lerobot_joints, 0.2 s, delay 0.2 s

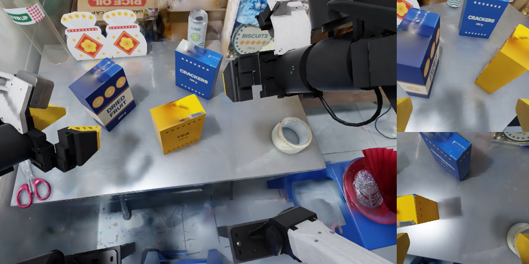R joints 11 65 75 -65 2 5, 275 -179 267, 56 9 -82, 12 -99 -3, 93. L joints 7 53 43 -38 43 22, 257 150 205, 58 -61 -54, -61 -77 21, 90. Camera 59 -8 551, 40 -15 -91, -16 -98 9
{"right_j1.pos": 11.1, "right_j2.pos": 65.5, "right_j3.pos": 75.4, "right_j4.pos": -65.3, "right_j5.pos": 1.7, "right_j6.pos": 4.6, "right_grip.pos": 99, "left_j1.pos": 7.2, "left_j2.pos": 52.7, "left_j3.pos": 42.9, "left_j4.pos": -38.1, "left_j5.pos": 43.1, "left_j6.pos": 22.2, "left_grip.pos": 96}

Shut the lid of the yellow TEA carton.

{"right_j1.pos": 11.1, "right_j2.pos": 65.3, "right_j3.pos": 75.4, "right_j4.pos": -65.3, "right_j5.pos": 1.7, "right_j6.pos": 4.6, "right_grip.pos": 100, "left_j1.pos": 7.7, "left_j2.pos": 54.6, "left_j3.pos": 49.9, "left_j4.pos": -44.6, "left_j5.pos": 37.4, "left_j6.pos": 21.5, "left_grip.pos": 97}
